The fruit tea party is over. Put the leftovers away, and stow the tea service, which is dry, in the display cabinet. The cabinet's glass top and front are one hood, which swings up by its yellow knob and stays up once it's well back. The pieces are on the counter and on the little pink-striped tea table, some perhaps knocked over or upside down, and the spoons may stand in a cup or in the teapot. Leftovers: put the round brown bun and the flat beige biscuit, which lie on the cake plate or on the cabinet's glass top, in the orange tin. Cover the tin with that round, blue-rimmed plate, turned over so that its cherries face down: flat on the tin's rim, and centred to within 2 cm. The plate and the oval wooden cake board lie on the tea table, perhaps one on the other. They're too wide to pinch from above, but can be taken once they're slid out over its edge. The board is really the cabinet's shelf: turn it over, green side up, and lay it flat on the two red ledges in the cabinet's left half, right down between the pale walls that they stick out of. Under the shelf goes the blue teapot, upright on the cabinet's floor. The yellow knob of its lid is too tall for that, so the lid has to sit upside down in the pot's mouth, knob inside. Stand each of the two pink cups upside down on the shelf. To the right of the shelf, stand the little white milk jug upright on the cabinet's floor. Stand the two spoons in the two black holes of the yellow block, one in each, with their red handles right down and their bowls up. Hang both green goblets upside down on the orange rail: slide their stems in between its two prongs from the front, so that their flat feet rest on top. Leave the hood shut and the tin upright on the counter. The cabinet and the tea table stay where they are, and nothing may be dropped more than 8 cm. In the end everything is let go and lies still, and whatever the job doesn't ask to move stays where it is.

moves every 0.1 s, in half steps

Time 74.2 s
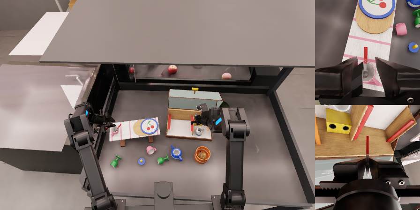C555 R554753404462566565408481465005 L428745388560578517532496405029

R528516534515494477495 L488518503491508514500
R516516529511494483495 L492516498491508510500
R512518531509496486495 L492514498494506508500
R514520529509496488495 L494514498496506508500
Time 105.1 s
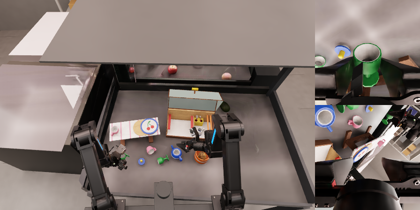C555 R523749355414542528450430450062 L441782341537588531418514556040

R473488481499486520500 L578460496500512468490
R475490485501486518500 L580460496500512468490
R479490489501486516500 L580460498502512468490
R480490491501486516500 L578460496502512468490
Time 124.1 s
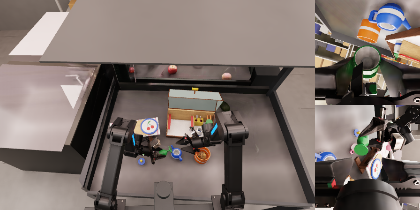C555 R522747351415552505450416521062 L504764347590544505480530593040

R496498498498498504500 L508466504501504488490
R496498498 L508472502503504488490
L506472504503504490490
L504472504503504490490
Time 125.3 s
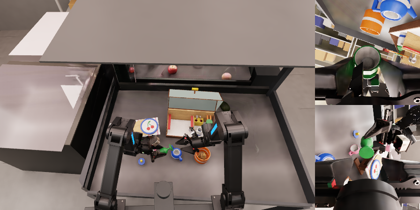C555 R522747350414551504451416521062 L505759348592538504483531593040

hold
hold
hold
R494504500
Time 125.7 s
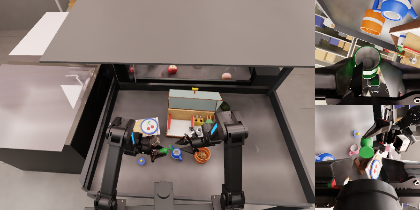C555 R522747350414551504451416521062 L505759348592538504483532593040

R488508501
R480514503498498502500
R474518503
R472516503
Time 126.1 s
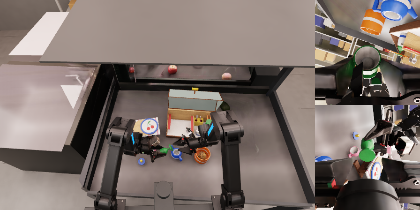C555 R518750350414550502451415521062 L505759348592538504483532593040

R474514505498500502500
R480512505
R488508503
R490506503
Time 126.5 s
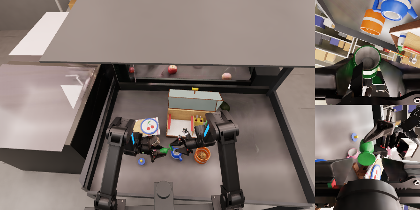C555 R514751350413549501452415521062 L505759348592538504483532593040

R490508505
R488510505
R490510505
R492508506
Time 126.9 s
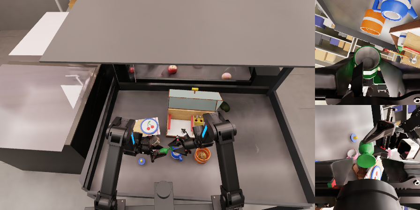C555 R511753350413549501452415521062 L505759348592538504483532593040

R494506504
R498504504
R502504504
R502504504500502498465
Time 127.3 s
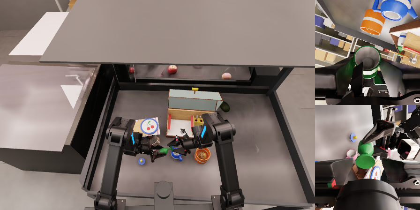C555 R511753350413549501452415521056 L505759348592538504483532593040

R502504502500502498465
R502504502500502500478
R500498502500500502488
R500498502500500500488
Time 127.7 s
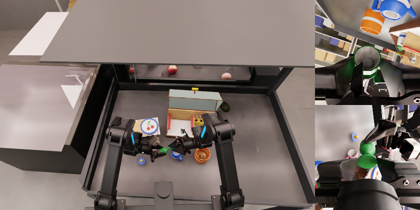C555 R511754350413550501452415521041 L505759348592538504483531593040

R500498502500500500488
hold
hold
hold
hold
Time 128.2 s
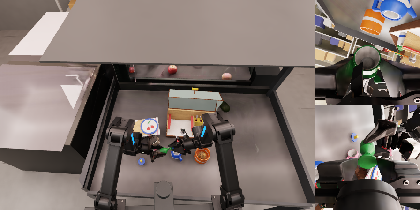C555 R511754350413550501452415522041 L505759348592538504483532593040

L502500498500500500514
L502500498500500500512
L500500500502500500509
L496502502
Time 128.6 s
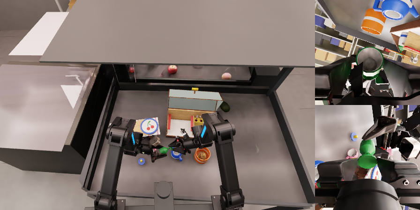C555 R511753351413550501452415522041 L505759348593538503484531594050

L496502502
hold
L492498500
L484496499
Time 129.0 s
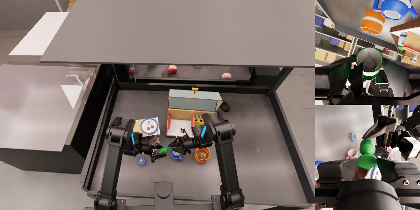C555 R511753351413550501452415522041 L505759347592538504483531594050

R510502503502502496490 L472490499
R520504507502502492490 L464484500
R543510518507502482490 L450480491
R559516523507502474490 L441480481
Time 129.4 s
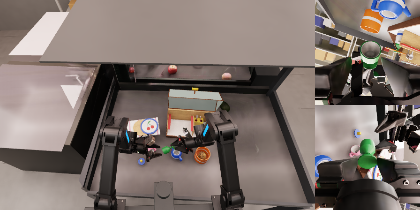C555 R516754353417555504447418521041 L497756347592538505483531594050

R571516528510502470490 L442480463498504502500
R575516526510500468490 L445480449
R571516522508500470490 L451480445
R569516522508500470490 L462480452
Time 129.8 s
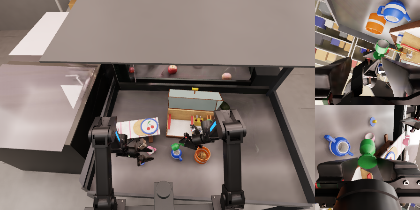C555 R529757359428569509433428517041 L486752340592539504482532593050

R571514522508498470490 L470478458
R575512524508498470490 L476478461
R577512524508500470490 L482482467
R575514522508500470490 L489486475
